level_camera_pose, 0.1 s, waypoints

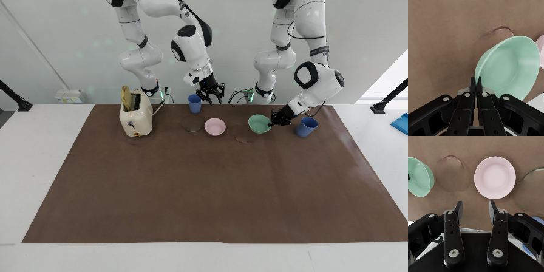R 62 590 634, 36 93 -6, -92 36 13, 45. L 353 690 573, -45 89 7, -88 -46 15, 4. Camera 790, 1 81 59, 100 -1 0
R516647408536593494408536513045 L588672393455589507412454515004

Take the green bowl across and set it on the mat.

R501645411538592494408538511045 L602678387455589508412455516000
